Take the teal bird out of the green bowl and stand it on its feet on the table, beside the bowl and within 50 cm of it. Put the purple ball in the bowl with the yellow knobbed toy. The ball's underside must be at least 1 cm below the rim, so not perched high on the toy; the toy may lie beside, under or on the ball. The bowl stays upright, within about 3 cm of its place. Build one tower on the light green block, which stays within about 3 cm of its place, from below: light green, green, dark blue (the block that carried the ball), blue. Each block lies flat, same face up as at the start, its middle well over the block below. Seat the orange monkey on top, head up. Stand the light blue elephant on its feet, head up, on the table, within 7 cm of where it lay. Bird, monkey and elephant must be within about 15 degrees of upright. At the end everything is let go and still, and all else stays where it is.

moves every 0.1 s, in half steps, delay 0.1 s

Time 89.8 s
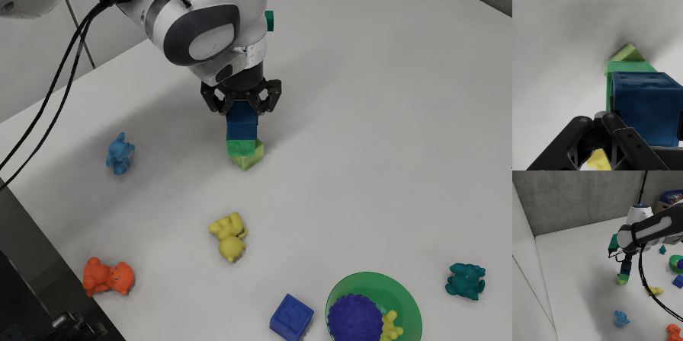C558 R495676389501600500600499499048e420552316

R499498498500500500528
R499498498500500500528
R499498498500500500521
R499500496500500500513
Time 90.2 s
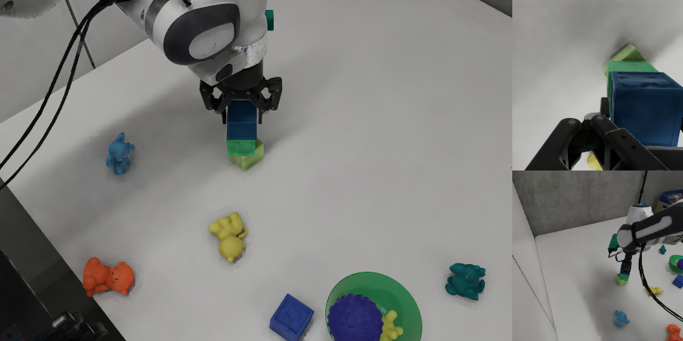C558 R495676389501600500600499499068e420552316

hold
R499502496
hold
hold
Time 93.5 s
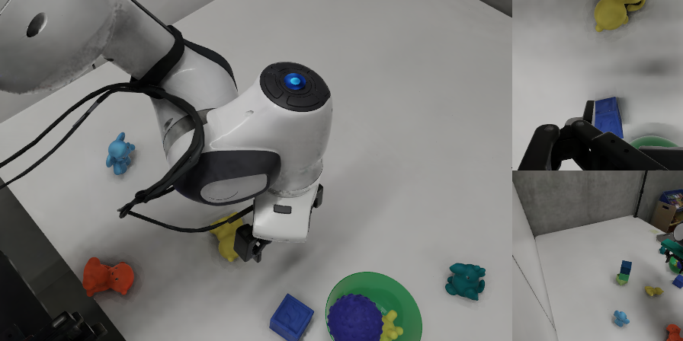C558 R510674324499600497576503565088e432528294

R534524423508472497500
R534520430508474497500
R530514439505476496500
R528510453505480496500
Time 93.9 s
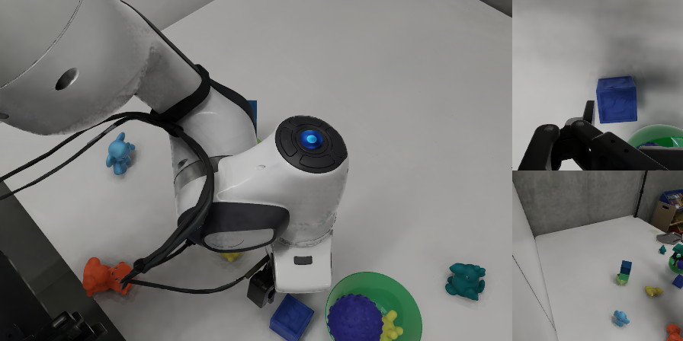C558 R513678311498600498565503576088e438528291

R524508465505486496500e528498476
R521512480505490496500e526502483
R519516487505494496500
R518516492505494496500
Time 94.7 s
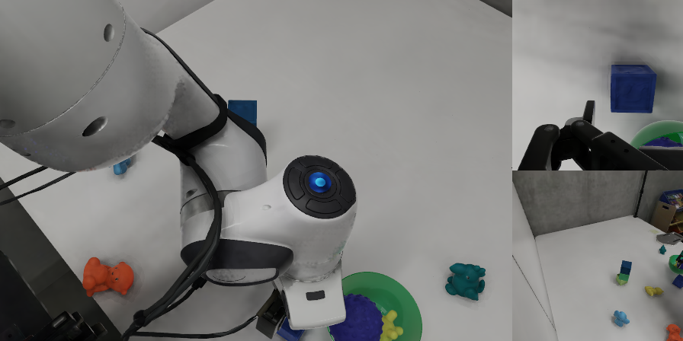C558 R514682305498600499557502582088e443528288

R522524491
R523522492
R523518494
R522516497
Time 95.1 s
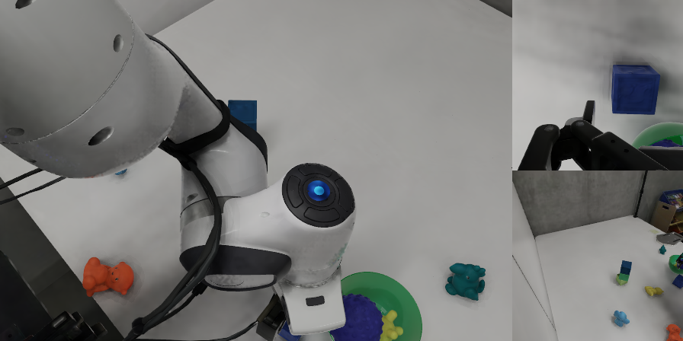C558 R514683304498600500556501583088e444529287

R522514497
R522514497
R520514496
R516510499
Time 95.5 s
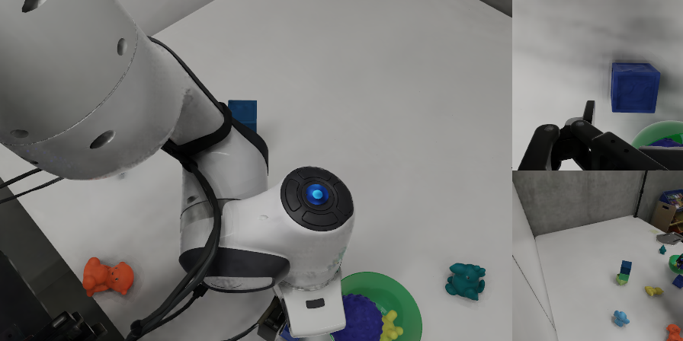C558 R515684303500600500557500582088e445529288

R514506504
R510502505
R506500504
hold
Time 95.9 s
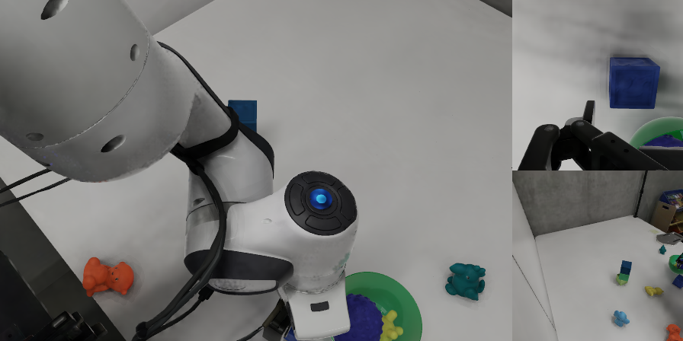C558 R517685303501600500557500582088e446531289

hold
hold
hold
R496498499
R496498501
R496498501
R496498501
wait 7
R496512499
R494528500
R496548499501502502500
R499562496
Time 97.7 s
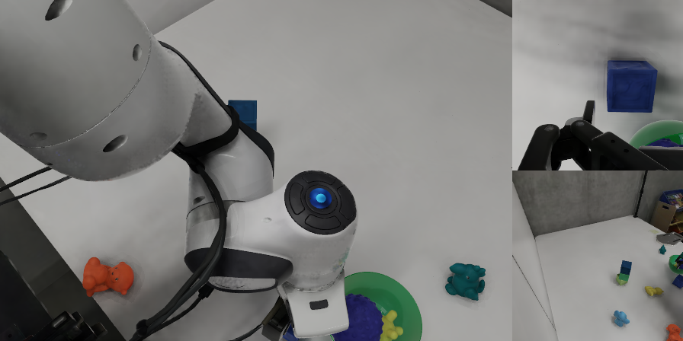C558 R516686304500600501557500582088e446531289

R508558493
R515556495
R518552498496500495500
R519548500498500494500
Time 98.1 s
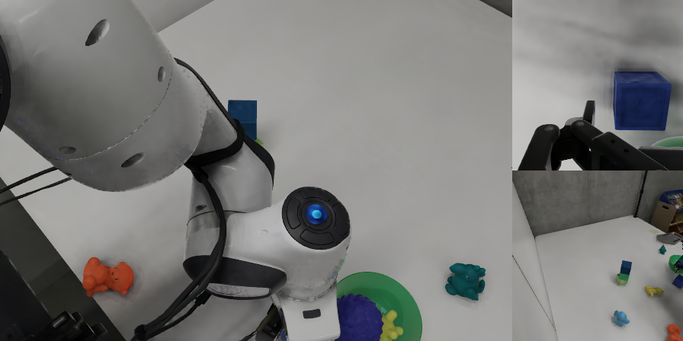C558 R514693304498600501558501582088e450535290

R519544500498500494500
R518540498
R520536496
R518534496
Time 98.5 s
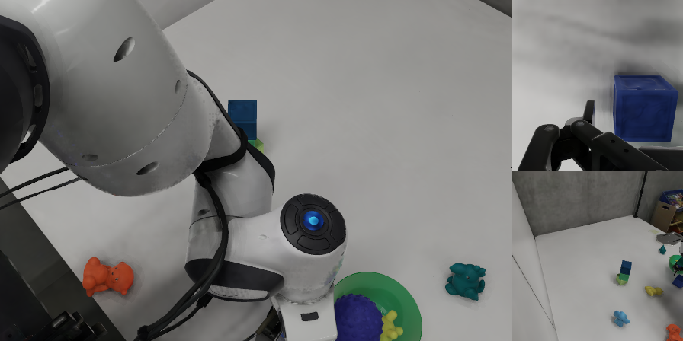C558 R514697304498600501558501582088e452538292

R518534498
R516532499
R516528499
R516522497
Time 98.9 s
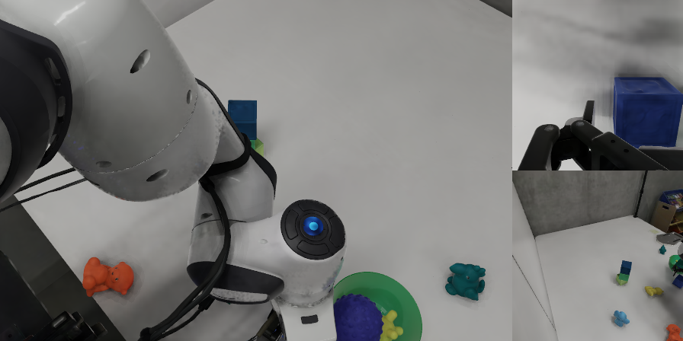C558 R514700304498600501558501582088e453540292

R516516497
R516514497
R516512497
R516512497
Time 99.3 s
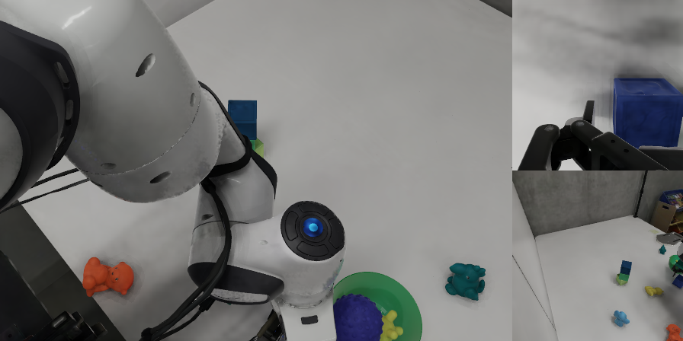C558 R514701304498600501558501582088e454541292

R513512496
R508510497
R504506499
hold
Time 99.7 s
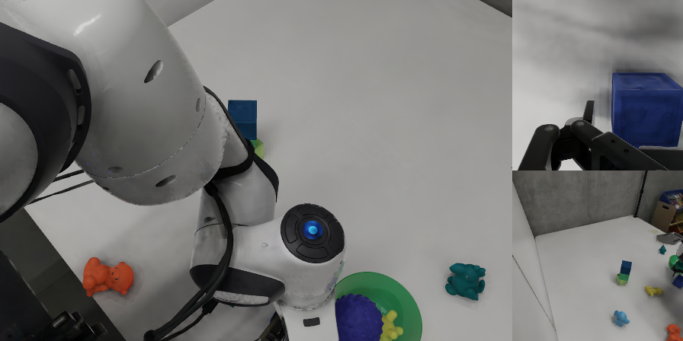C558 R516703303500600500558500582088e455543293

hold
hold
hold
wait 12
R498498501500500500460
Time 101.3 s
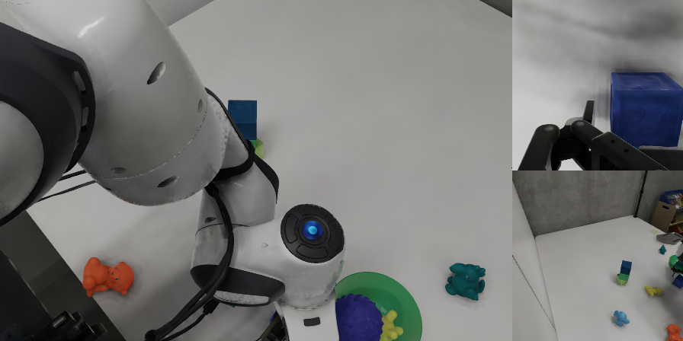C558 R516703304500600500558500582088e455543293

R498498501500500500460
R497498499500500500460
R497498499500500500460
R497498499500500500460
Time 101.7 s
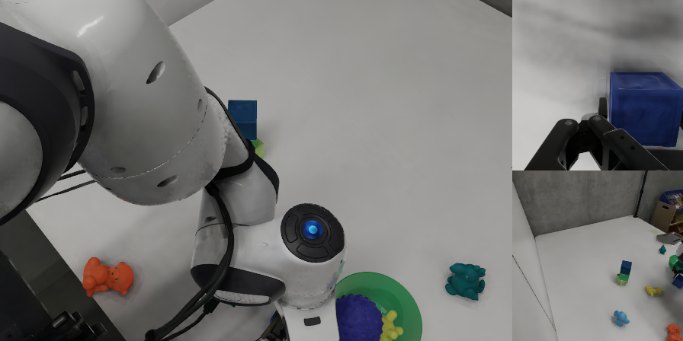C558 R516703304500600500558500582062e455543293

R497500499500500500460
R497500499498500501460
R497502499498500501460
R499502498498500501460
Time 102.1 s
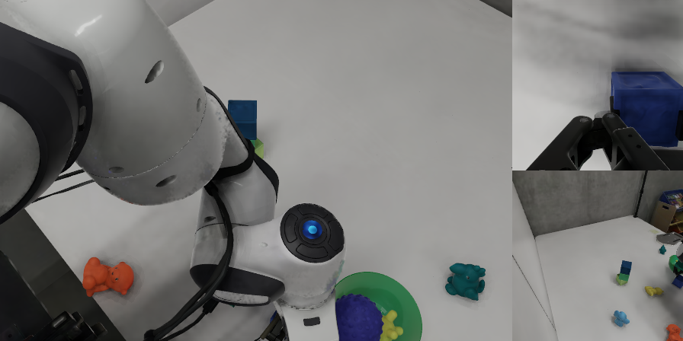C558 R516702304500600500558500582048e455543293

hold
hold
hold
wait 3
R499488498
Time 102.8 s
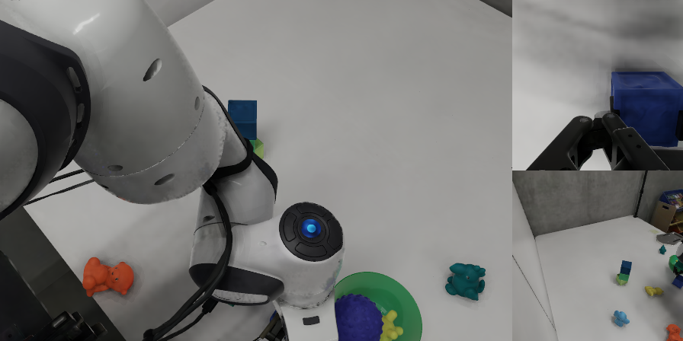C558 R516702304500600500557500582048e455543293

R500476500
R499444503500498500490
R496414508503494501490
R489382529503484501490
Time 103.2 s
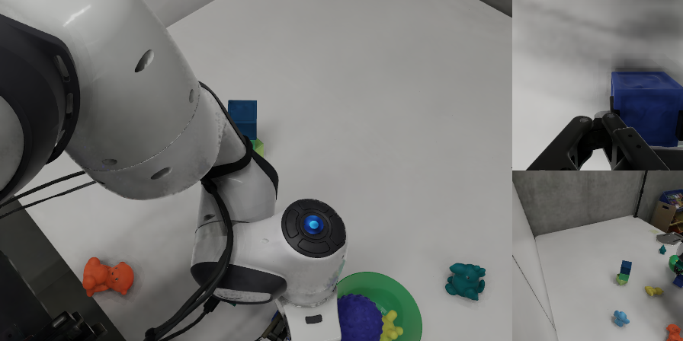C558 R517700303501600499557501582048e452541293

R480362547503476501490
R470362575503472501490
R460370595505470503490
R458396596503474503490
